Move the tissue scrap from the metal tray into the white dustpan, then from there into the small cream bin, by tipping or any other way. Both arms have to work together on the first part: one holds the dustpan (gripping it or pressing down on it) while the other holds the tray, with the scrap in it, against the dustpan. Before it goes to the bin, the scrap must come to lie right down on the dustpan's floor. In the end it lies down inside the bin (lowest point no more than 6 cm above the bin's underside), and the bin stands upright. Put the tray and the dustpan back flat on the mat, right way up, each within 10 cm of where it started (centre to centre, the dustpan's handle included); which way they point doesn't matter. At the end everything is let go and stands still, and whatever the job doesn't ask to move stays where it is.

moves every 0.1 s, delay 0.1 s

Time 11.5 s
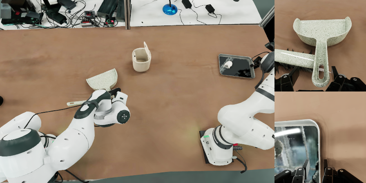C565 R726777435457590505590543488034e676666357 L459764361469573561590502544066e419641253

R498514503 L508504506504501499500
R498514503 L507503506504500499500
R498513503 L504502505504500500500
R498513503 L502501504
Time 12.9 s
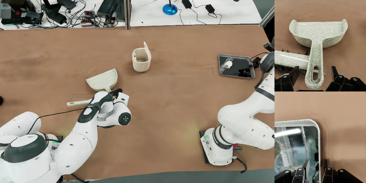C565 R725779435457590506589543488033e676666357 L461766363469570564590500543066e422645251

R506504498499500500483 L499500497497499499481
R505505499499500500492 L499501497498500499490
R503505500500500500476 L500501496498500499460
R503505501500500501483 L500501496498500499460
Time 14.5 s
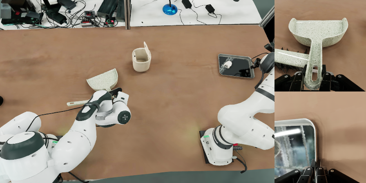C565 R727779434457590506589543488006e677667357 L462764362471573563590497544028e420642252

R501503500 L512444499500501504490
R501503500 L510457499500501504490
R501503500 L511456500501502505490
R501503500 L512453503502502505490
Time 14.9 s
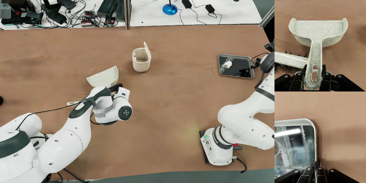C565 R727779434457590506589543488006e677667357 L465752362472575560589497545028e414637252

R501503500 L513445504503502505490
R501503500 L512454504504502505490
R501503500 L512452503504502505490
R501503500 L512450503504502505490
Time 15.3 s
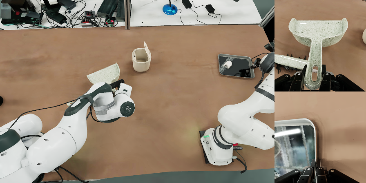C565 R727779434457590506589543488006e677667357 L468742362472575560589497546028e410633252

R501503500 L514443504504502505490
R501503500 L512451504504503505490
R501503500 L515450502503503505490
R501503500 L518449500503503505490
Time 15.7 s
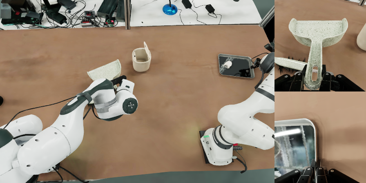C565 R727779434457590506589543488006e677667357 L471732362472575560589497545028e407631252

R501503500 L521444499504504505490
R501503500 L531452493504506505490
R501503500 L538462488504508504490
R501503500 L542472484505509505490
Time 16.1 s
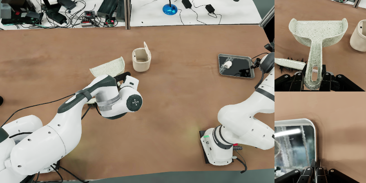C565 R727779434457590506589543488006e677667357 L478722360474575560590498543028e406630252

R501495500 L543483482505510505490
R501487500 L544491482505510505490
R501479500 L544495485505510505490
R500479500 L533493493506507505490
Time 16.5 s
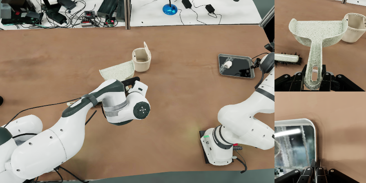C565 R727779434457590506589543488006e677667357 L490721353480576562594497534028e407630252

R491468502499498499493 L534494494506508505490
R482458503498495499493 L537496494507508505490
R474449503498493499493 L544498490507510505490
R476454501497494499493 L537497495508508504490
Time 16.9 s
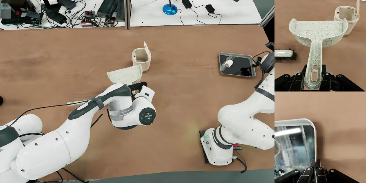C565 R726774437458590506590543491006e676665357 L500723347485577562596498527028e410632253

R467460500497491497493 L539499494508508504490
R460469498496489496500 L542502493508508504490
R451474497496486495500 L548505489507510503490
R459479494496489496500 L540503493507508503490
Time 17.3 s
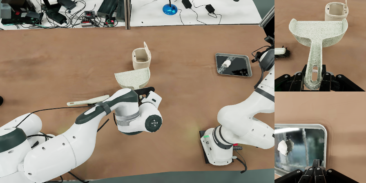C565 R720766441459591503591541497000e673661358 L508725343488576564598498521028e413635253

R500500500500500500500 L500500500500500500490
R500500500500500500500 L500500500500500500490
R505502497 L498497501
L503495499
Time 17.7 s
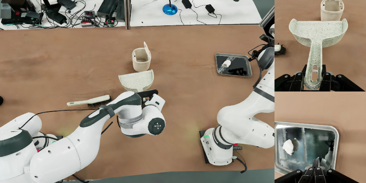C565 R716766442460591501591540501000e670659359 L511727342490577563598497520028e415637252

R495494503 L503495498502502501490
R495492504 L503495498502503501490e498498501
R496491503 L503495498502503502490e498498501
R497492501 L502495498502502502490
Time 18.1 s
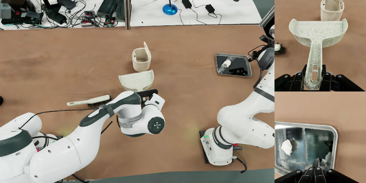C565 R716767442459591501591541501000e671660359 L511727342490577563598496520028e415637252

R498494499 L501495499502502502490
R498495497 L501495501503502502490
R498496496 L501495501502501502490
R498497496 L501497500
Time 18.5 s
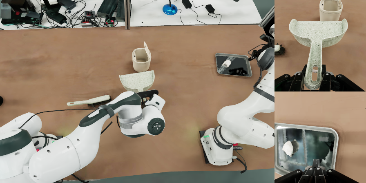C565 R716766443459591502591541502000e670660359 L512727341491577563598497518028e415637252

R498498495 L500498500
R497500495 L500498500
R497500495
R497500496
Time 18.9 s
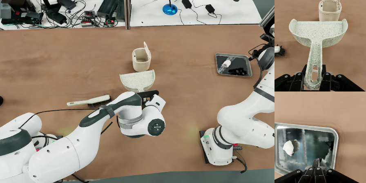C565 R716765443460591501591540502000e670659358 L512726341491576564599498517028e415637252

R498500498
hold
hold
hold
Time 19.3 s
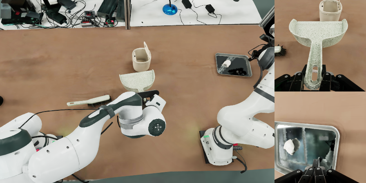C565 R715765442459591501591541501000e670658358 L512726341490576564598498517028e415637252

hold
hold
hold
hold
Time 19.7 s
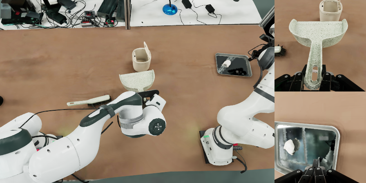C565 R715765442459591501591541501000e670658358 L512726341490576564598498518028e415637253

hold
R510499498500503501533
R518498495500505501533
R523497494500506502532
R520497496500504502520
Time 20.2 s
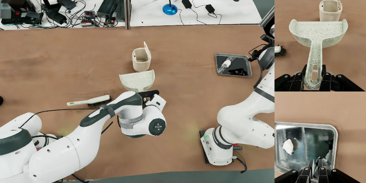C565 R717765441460592501592540499020e670658358 L512726341490576564598498518028e415637253

R518500499501504502507
R515503503501504502500
R514507504501503502500
R513508505501503503500
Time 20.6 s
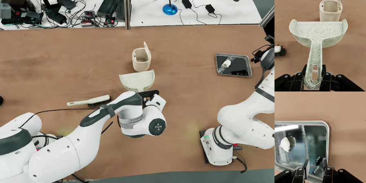C565 R721764438459591502591541495033e672659356 L512726341490576564598498518028e415637253

R514509506501503503500
R514510506502503503500
R514510507502503503500
R511509508502503503500
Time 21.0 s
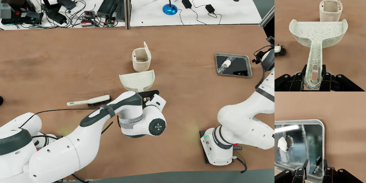C565 R724765437459591502591541492033e674660356 L512726341490576564598498518028e415637253

R508507509502502503500
R505505510503502502500
R504504511503501502500
R503503511503501502500
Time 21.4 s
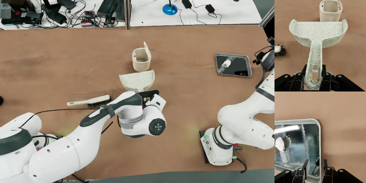C565 R726766437459591502591541491033e675662356 L512726341490576564598498518028e415637253

R503503511503501502500
R504503510503501502500
R504502508
R504499505
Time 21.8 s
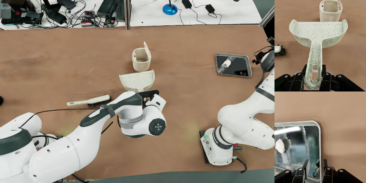C565 R726767438458591503590543491033e676664357 L512726341490576564598498518028e415637253

R502498503
R501497502
R499497501
R499498500
